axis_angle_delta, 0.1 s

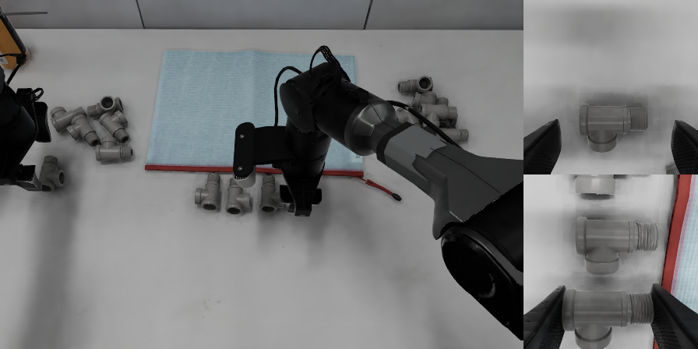R 359 -46 41, -4 5 -100, 100 0 -4, 53. L 394 337 47, -2 0 -100, 100 3 -2, 75. Camera 38 -5 703, 46 1 -89, 2 -100 0

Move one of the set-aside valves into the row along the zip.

right position: 0.2 -0.2 -2.7; rotation: -0.75 -0.60 0.28 0.9; gripper: 1.2
left position: -0.1 -0.4 -3.2; rotation: -0.20 -0.56 0.80 0.2; gripper: 7.6
